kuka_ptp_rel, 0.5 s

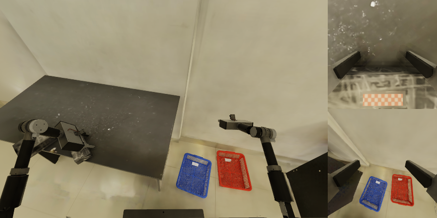R joints 109 -78 -87 -78 17 52 -6, 707 -414 710, 73 1 -69, -1 -100 -3, 82. L joints -92 -81 89 -113 -31 96 44, 544 416 747, 29 -37 -88, -79 -62 0, 82. Torso joints 530. Base. Camera 145 1 1462, 67 0 -75, -1 -100 0

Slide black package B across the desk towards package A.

L: PTP_REL {A1 1.58, A2 0.99, A3 -4.03, A4 -0.95, A5 -2.97, A6 1.81, A7 4.50}
L: GRIP(81.5)
